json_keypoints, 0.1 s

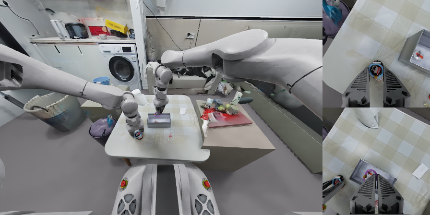R 557 37 100, 13 6 -99, 48 -88 1, 6. L 414 195 22, 12 6 -99, 44 -90 0, 54. Base. Camera 45 24 603, 75 0 -66, 0 -100 0
{"right": {"points": [541.3, 29.8, 218.9, 550.7, 48.8, 100.1, 563.0, 26.1, 100.3]}, "left": {"points": [399.4, 188.4, 141.2, 430.2, 162.0, 22.4, 397.8, 228.5, 22.3]}, "base": [0.0, 0.0, 0.000]}

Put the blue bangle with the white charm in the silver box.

{"right": {"points": [538.6, 32.2, 195.4, 547.4, 49.8, 76.5, 558.0, 30.5, 76.5]}, "left": {"points": [399.5, 188.6, 141.2, 429.4, 164.0, 22.3, 398.7, 226.8, 22.1]}, "base": [0.0, 0.2, 0.000]}
